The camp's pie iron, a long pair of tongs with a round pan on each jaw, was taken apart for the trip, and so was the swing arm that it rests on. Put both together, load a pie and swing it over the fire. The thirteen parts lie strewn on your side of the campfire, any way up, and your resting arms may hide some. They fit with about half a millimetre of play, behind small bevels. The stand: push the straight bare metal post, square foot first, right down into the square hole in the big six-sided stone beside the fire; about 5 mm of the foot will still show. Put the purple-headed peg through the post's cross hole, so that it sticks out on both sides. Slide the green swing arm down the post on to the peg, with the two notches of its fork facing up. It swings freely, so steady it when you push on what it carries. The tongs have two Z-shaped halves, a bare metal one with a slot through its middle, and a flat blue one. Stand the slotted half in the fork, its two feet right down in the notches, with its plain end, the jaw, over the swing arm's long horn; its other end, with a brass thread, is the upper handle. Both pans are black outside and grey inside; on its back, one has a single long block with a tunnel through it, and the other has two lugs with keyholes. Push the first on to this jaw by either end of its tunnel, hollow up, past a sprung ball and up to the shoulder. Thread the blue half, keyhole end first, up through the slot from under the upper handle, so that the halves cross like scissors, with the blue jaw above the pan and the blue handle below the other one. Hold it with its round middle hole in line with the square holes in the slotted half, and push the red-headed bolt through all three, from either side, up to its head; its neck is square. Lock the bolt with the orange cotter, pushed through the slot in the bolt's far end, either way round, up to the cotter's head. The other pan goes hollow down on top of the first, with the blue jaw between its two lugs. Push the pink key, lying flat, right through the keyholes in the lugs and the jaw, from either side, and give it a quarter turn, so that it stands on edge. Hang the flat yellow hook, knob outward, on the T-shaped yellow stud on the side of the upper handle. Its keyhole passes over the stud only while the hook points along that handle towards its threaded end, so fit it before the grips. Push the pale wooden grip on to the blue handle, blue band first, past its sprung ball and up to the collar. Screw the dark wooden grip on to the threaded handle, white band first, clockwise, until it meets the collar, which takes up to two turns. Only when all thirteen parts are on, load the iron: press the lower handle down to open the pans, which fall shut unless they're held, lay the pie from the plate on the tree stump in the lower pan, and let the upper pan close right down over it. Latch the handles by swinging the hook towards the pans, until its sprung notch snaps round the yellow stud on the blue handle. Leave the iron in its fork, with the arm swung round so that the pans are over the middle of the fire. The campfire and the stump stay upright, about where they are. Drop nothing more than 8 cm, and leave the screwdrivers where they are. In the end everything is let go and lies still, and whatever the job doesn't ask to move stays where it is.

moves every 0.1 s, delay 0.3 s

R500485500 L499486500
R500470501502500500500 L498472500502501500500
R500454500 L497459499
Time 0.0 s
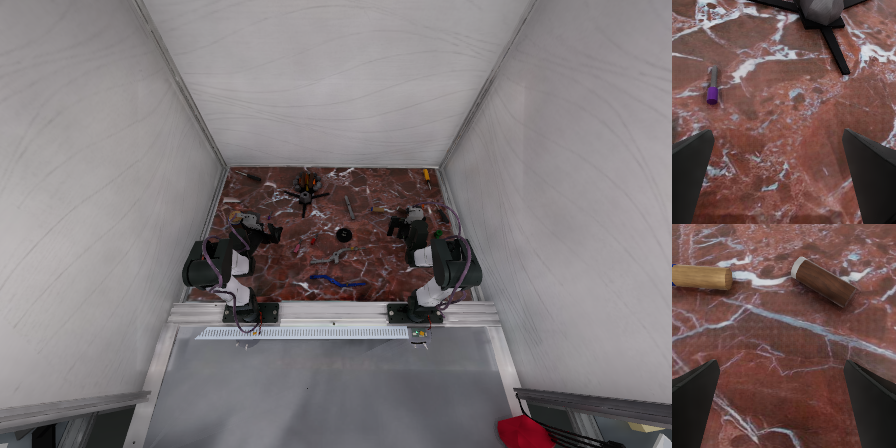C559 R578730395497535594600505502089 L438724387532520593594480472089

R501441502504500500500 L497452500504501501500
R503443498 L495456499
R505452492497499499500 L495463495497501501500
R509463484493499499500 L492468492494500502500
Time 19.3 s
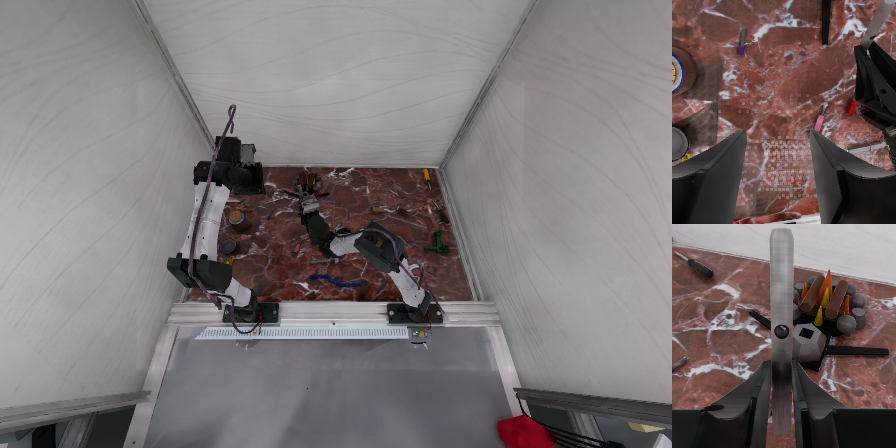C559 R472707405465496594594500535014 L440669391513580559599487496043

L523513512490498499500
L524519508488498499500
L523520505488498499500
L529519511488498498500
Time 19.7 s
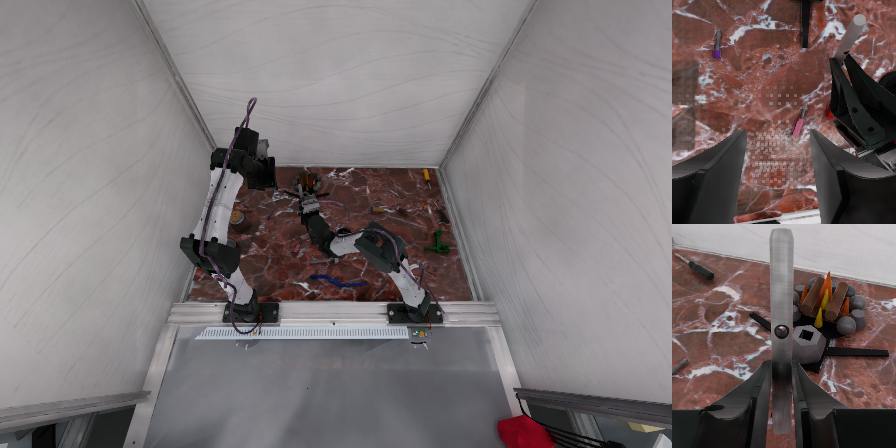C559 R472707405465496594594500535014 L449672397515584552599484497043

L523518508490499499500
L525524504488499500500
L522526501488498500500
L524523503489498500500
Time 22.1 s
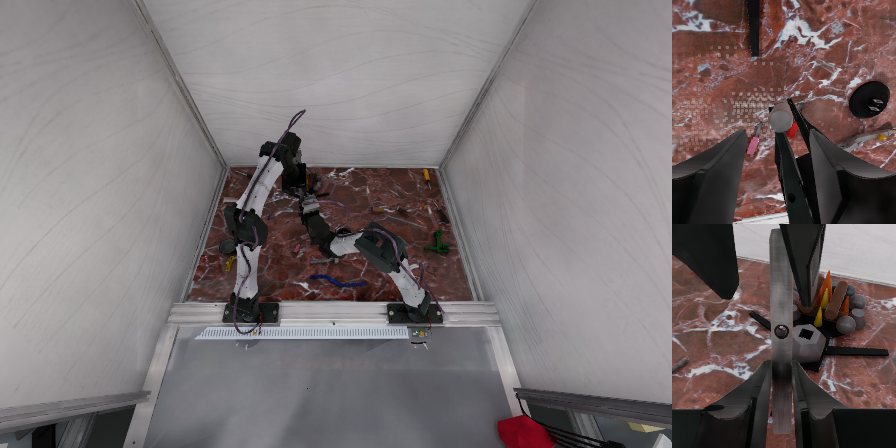C559 R472707405465496594594500535014 L470695409516594530599483501043

L499494498
L499496498
hold
hold
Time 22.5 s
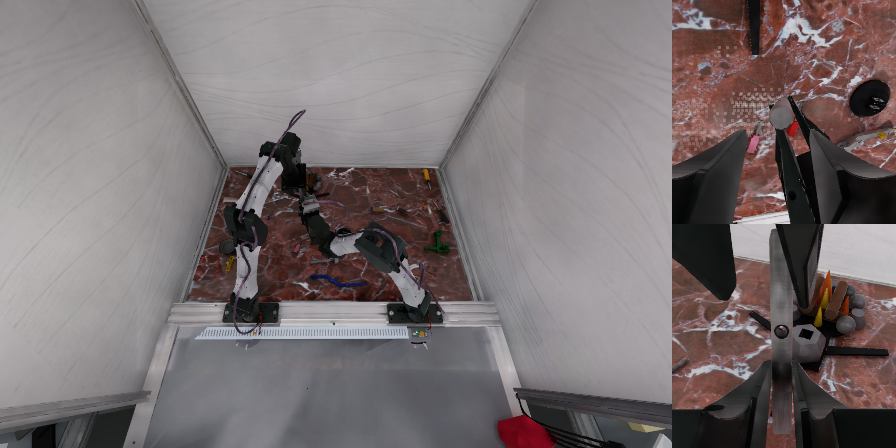C559 R472707405465496594594500535014 L470694408516594531598482501043

L500503499
L500503499
L500503499
hold
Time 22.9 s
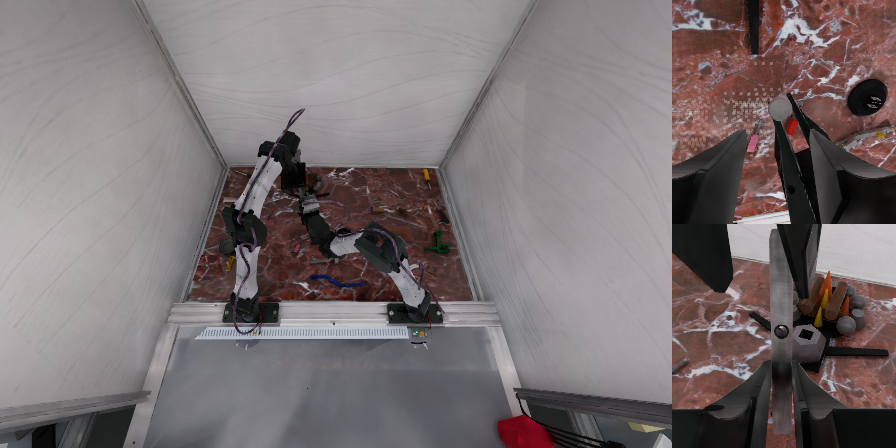C559 R472707405465496594594500535014 L470693408517593532598482501043

hold
hold
hold
L502507502500499500507
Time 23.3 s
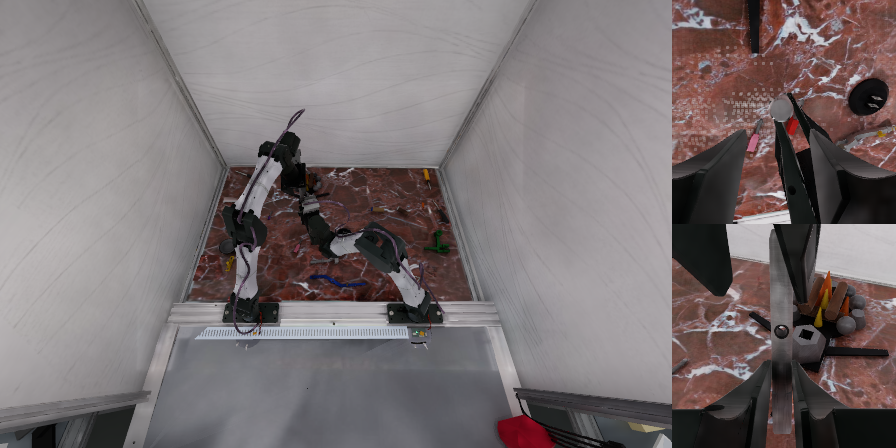C559 R472707405465496594594500535014 L470693408516594531598482501043

L504512504501498500508
L504512505501498500506
L506508508503499499500
L505502511505499499500
L504504510505500499500
L503504509504500500500
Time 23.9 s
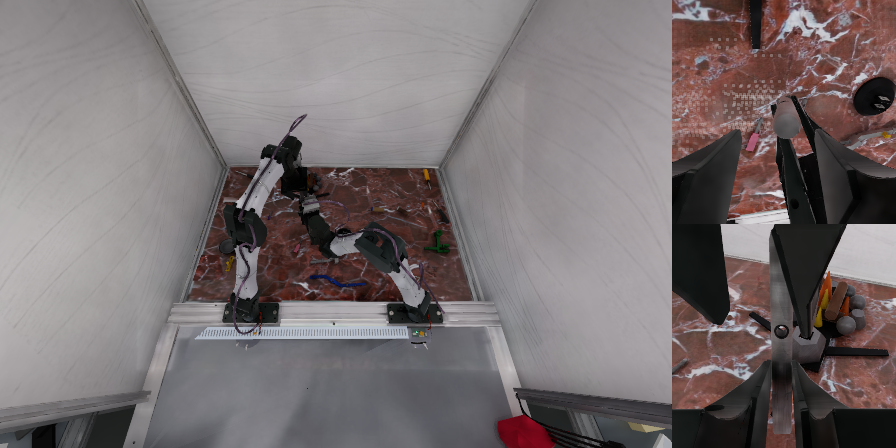C559 R472707405465496594594500535014 L470698407515595528599483503050

L503504509504500500500
L504502509504500500500
L503503508503500500500
L502502507
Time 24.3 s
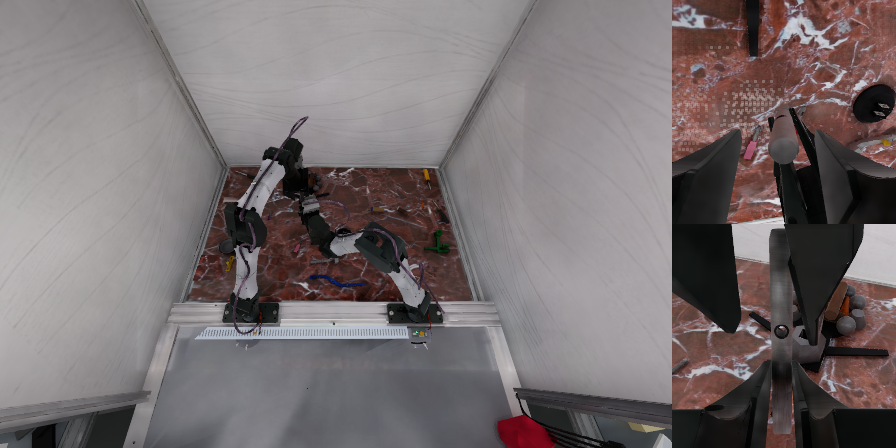C559 R472707405465496594594500535014 L471701408516594529598483503050

L501501506
L501501505
L501501505
L501501505
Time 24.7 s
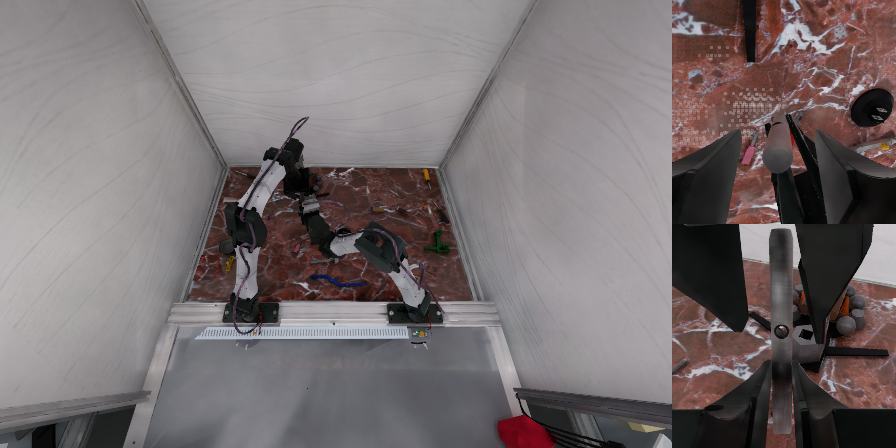C559 R472707405465496594594500535014 L472701409516594530598482502050

L501501505
L500502504
L500502503
L500502502
L500502501
L500502501
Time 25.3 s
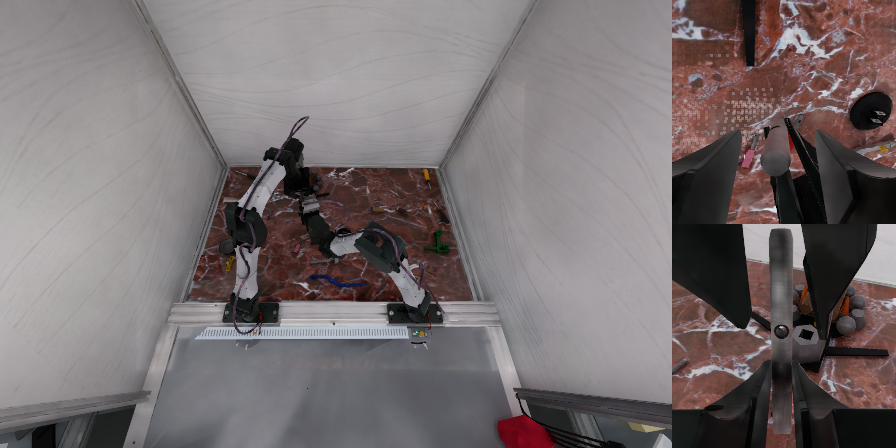C559 R472707405465496594594500535014 L472701410516594531598482502050

hold
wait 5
L500501500500500500460
L500501500500500500460
L500501500500500500462
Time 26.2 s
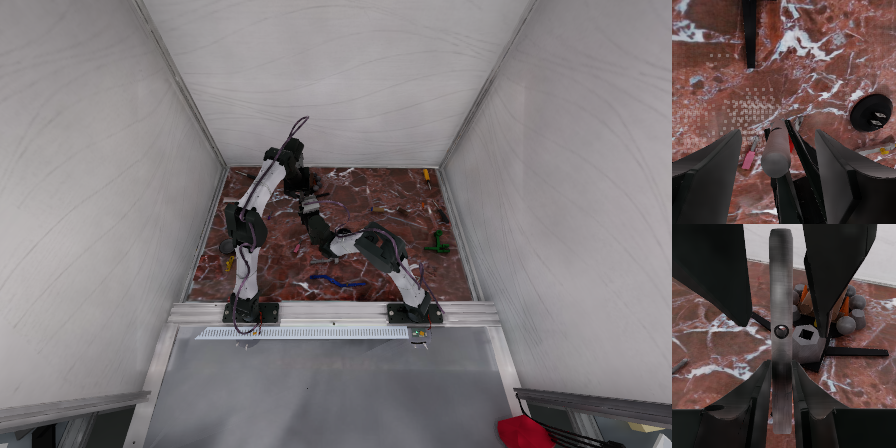C559 R472707405465496594594500535014 L472701410516593532598482502050

L500501500500500500486
L500501500500500500486
L500501500500500500486
hold
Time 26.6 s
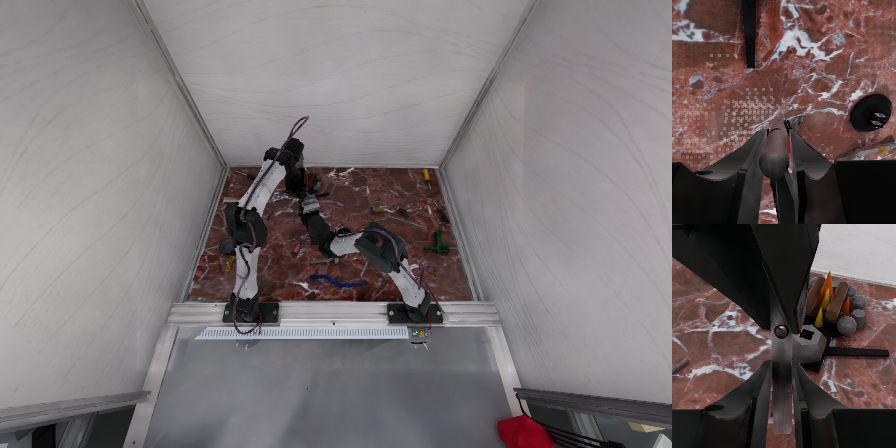C559 R472707405465496594594500535014 L472701410516593532598482502014

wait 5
R501507498499499498516
R502514495498497497516
R502514495498497497515
R501511496498498497500
R502498496500500499500
R505490495500502501500
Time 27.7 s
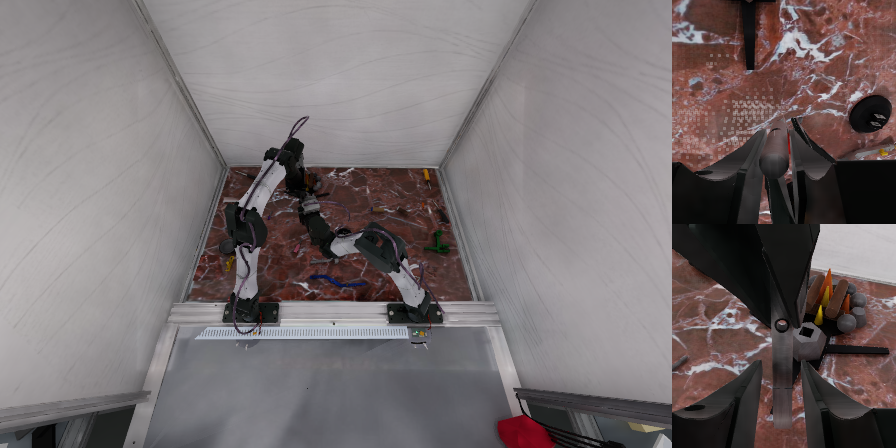C559 R473709404464497593593500536028 L472701411516593532598482502014

R508491490
R509489486
R509489480
R507490477
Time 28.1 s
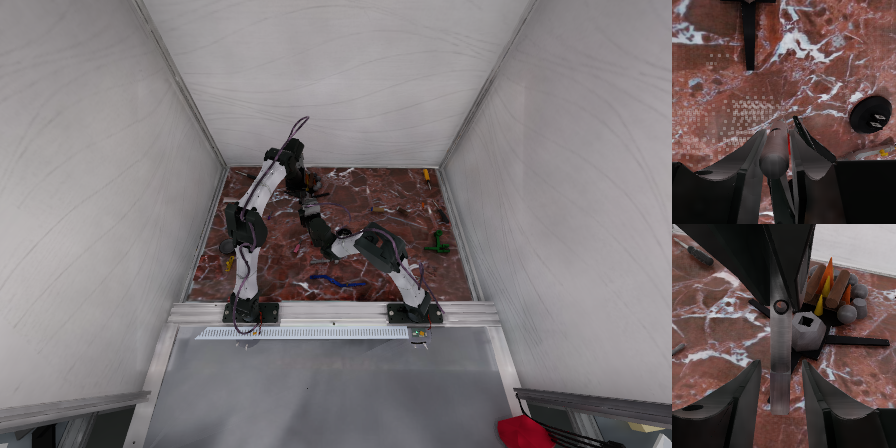C559 R474711403464499593593498536029 L472701411516593532598482502014

R505491481
R504491484
R504491487
R505492486
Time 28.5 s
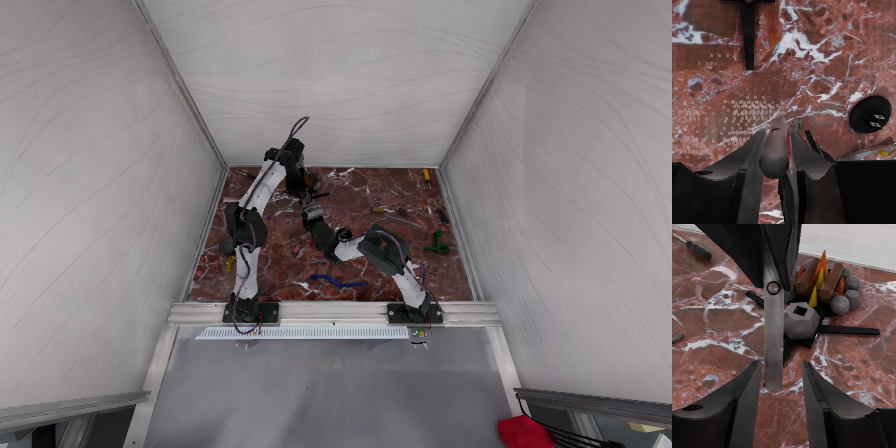C559 R476710398464499593593498536029 L472701411516593532598482502014

R504492486
R502492488
R499491494
R495491498502501502500
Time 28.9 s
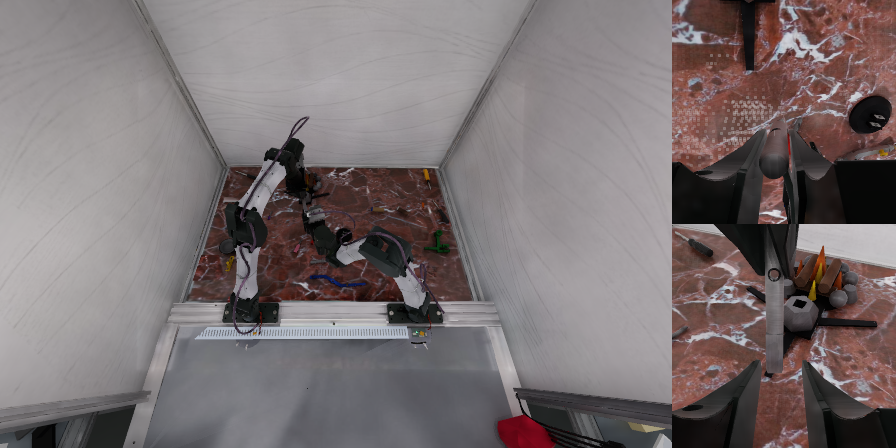C559 R478710395464499593593499536029 L472701411516593532598482502014

R494491500
R494491500
R494493499
R494494499
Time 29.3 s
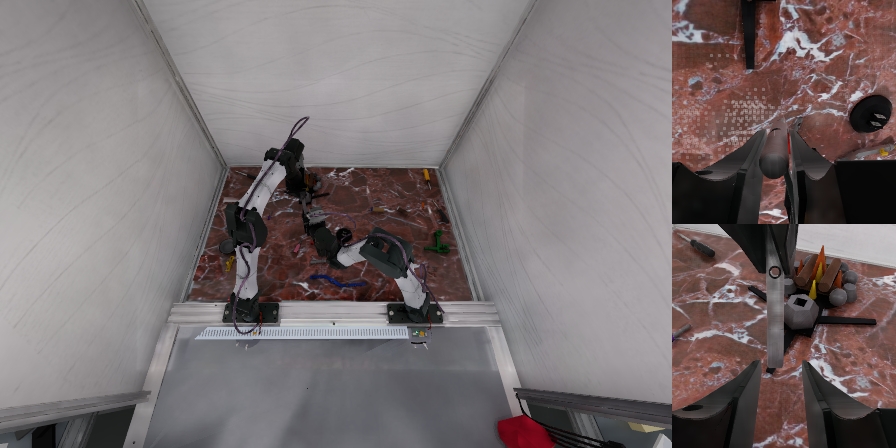C559 R478709394464498593593499536029 L472701410516593532598482502014

R494494499
R495496499
R497499499
R500503500
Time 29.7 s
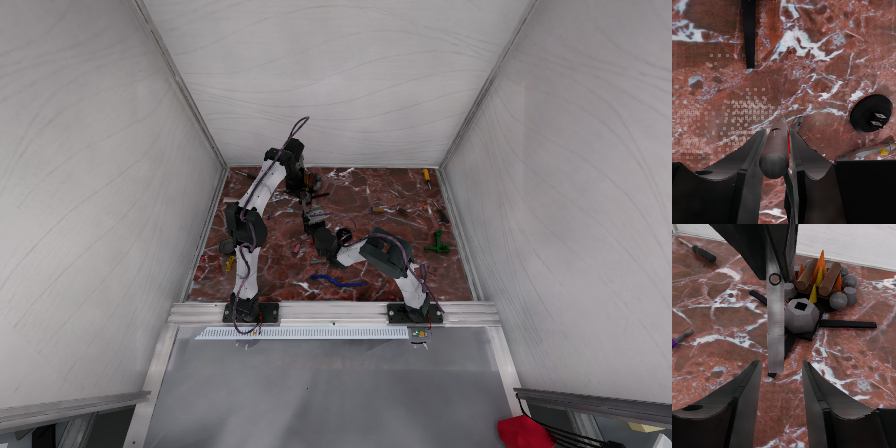C559 R478708394465497594594500535029 L472701410516593532598482502014

R500504500
R500504500
R500504500
R500504500
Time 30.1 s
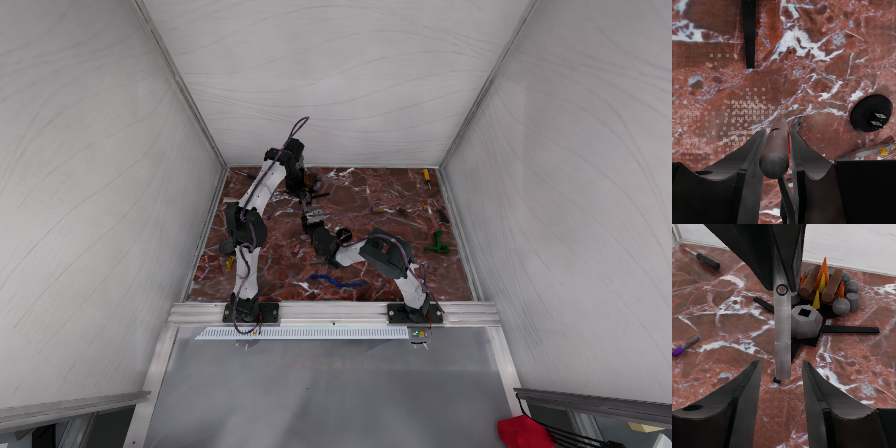C559 R477706393465495594594501535029 L472701410516593532598482502014

R500504500
R500504500
R500504500
R500504500
R500503500
R500503500
R500503500
hold
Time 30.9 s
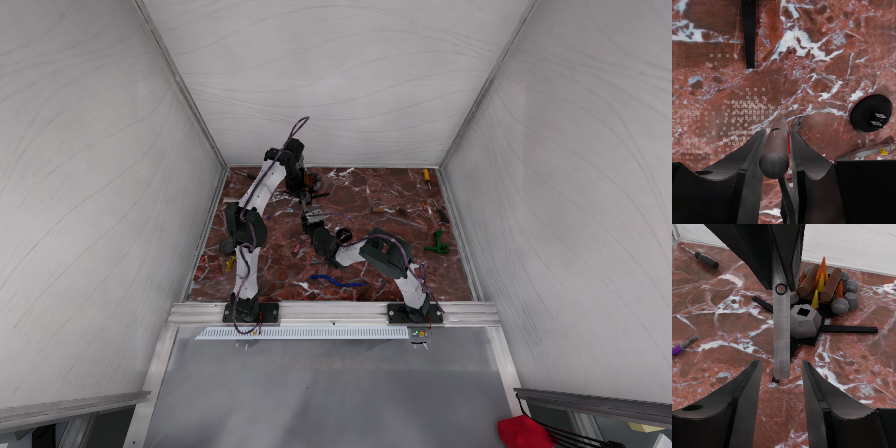C559 R477707393465496594594501535029 L472701410516593532598482502014

R499502500
hold
hold
hold
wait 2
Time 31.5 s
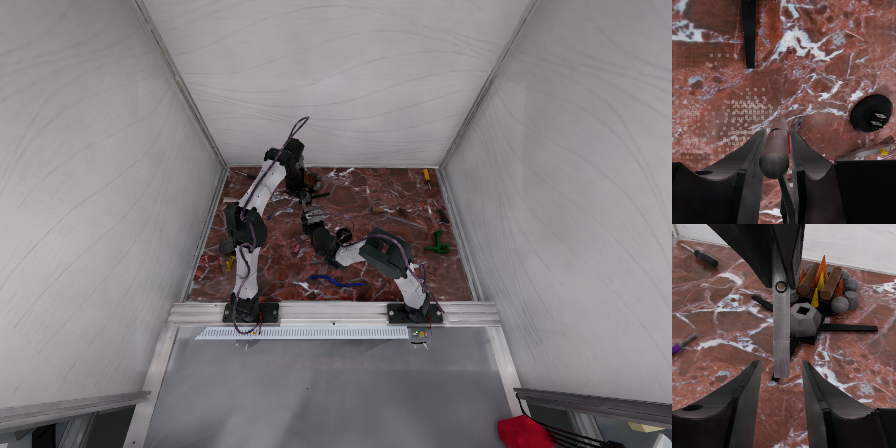C559 R477707393465496594594500535029 L472701410516593532598482502014

hold
R515500498496502499500 L496493508506504501490
R530501496492503498500 L492486516512509502490
R534501495491504498500 L492483518513510502490
R542491491490503500500 L496477522517512500490
R545481491489503502500 L497472525519513499490
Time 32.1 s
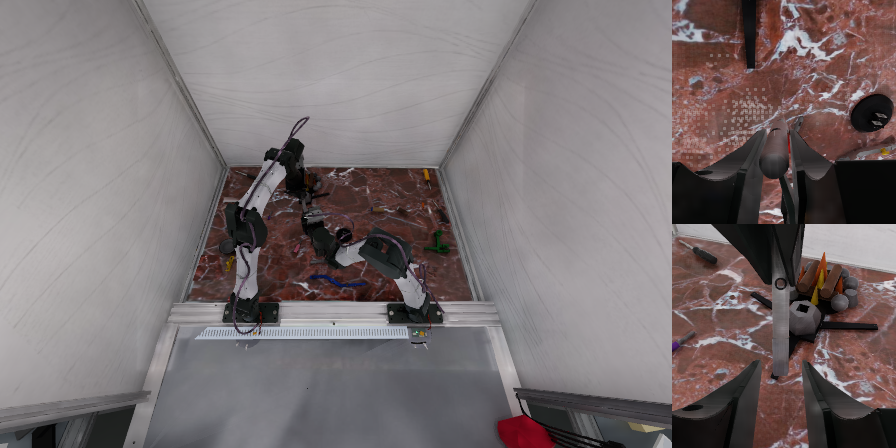C559 R477709393465498594594499535029 L472702410516593532599483501014

R542485491490503502500 L498471524518512498490
R544487491489504502500 L498468525519512498490
R545494489488504501500 L498467525520512498490
R547502487487504498500 L498466524520512498490
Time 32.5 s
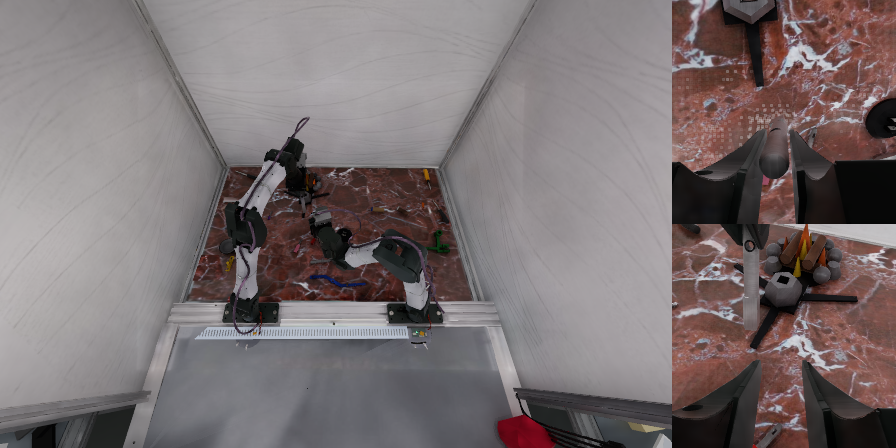C559 R487708390467509594594499533029 L471702414517591537598486488014

R551500487486505498500 L498464525522513498490
R551498486486505499500 L499463527523513498490
R547501486487505498500 L499465526521512498490
R549504485487505498500 L501467528522513499490
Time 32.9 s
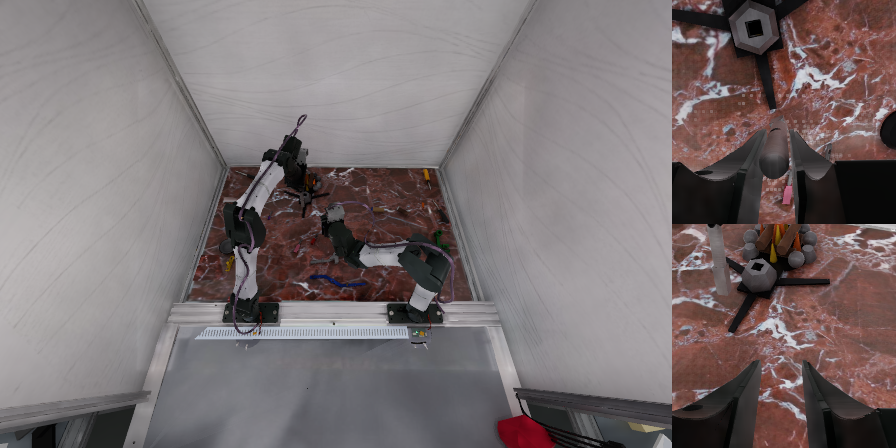C559 R498704387470517594595502531029 L470700419520587545597490477014

R550506484486505497500 L501470529523514500490
R546509485486504497500 L502473526521512499490
R546500486487505498500 L502482522518509498490
R544493487488505500500 L503488520516506497490
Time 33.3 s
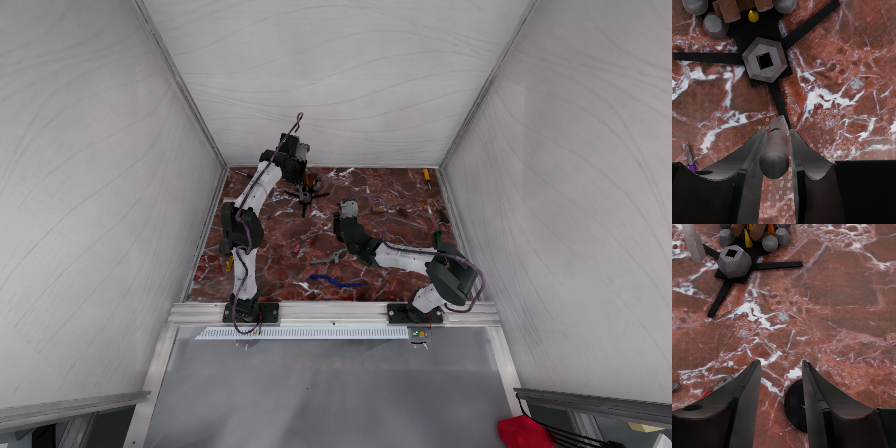C559 R510700384473527593596504527029 L470698424524581553594495466014

R540492488489504500500 L502490516514504496490
R542490488489505500500 L502490515513503496490
R543490487489504500500 L503487515512502495490
R542493486488504500500 L502482514512502495490
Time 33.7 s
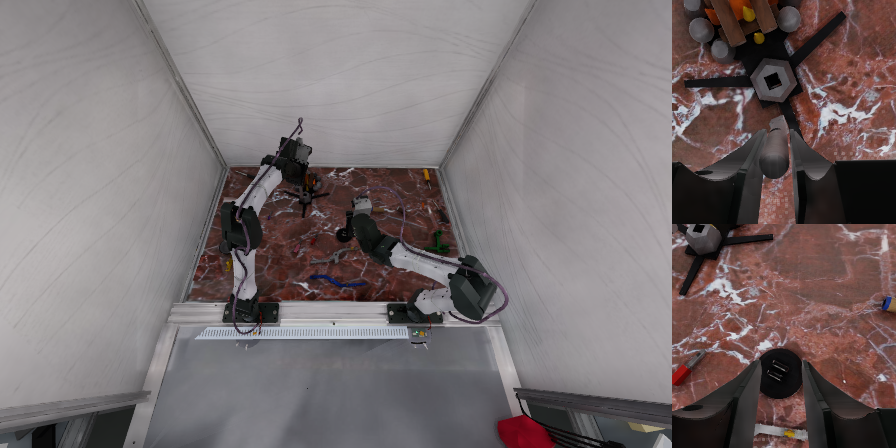C559 R522699381477537590597505522029 L470702427526578557591500458014

R545494484488504498500 L502476514512502495490
R545494483487503497500 L502472512511502495490
R546494482487503496500 L501470511510501495490
R548494480487503497500 L501470510510501495490
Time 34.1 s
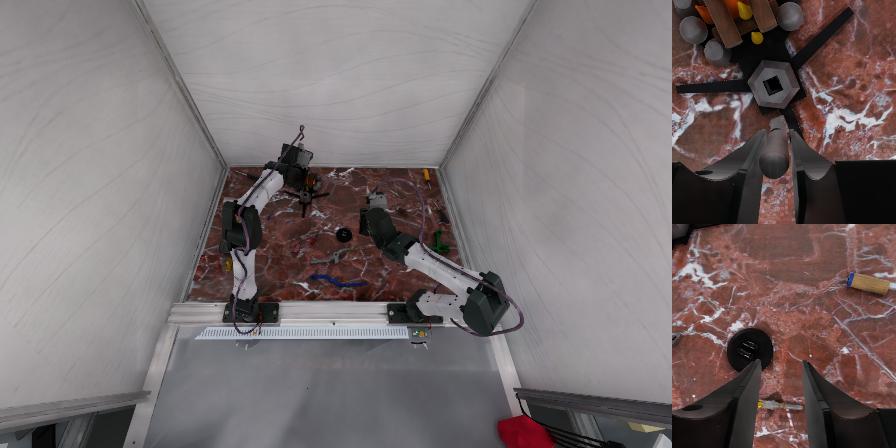C559 R534696378482546587598506518029 L470708428526578557590501457014

R548495479487502497500 L501470509509501495490
R548495478486502497500 L501470509509501495490
R547495477486501497500 L500473508508501496490
R545494477486501497500 L501480507507501497490
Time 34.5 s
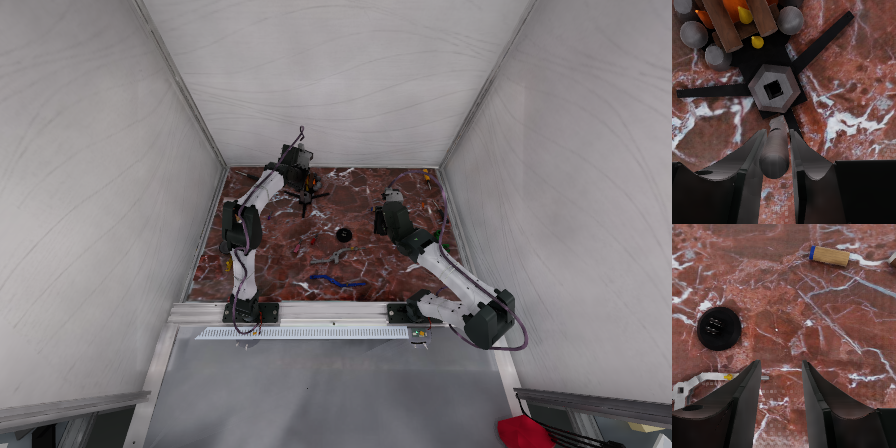C559 R548693375487556582599506512029 L470708429527577558590501457014

R543495476486500497500 L502489505504501498490
R543496476485500497500 L502499502
R541498477484499497500 L501504500
R537500479485499498500 L500505500
